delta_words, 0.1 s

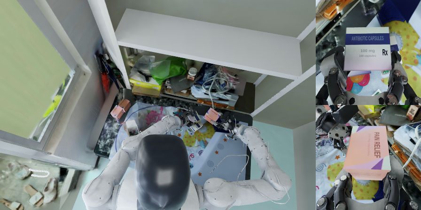R 371 1128 407, -73 34 60, 63 0 77, 58. L 246 1244 444, 74 57 35, 43 0 -90, 79. Camera 1343, -1 91 41, 100 1 0

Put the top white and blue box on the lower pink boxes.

R right 0 tipaway 0 close 40 L left 1 up 7 near 1 tipaway 0 close 40
